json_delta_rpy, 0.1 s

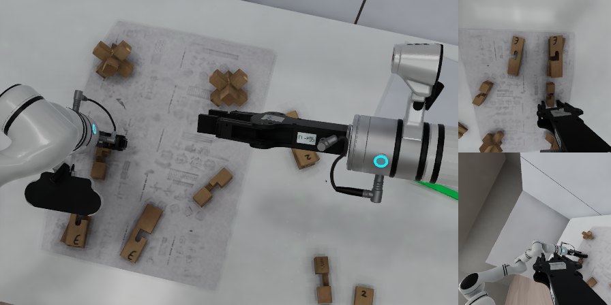R 359 51 362, -5 98 -17, 51 -12 -85, 30. L 399 257 23, 26 2 -96, -8 100 0, 39. Camera 157 -17 949, 28 7 -96, 26 -97 0

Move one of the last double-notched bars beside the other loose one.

{"right": {"grip": 0.49}, "left": {"position": {"x": 0.1, "y": -0.1, "z": -2.3}, "grip": 0.65}}
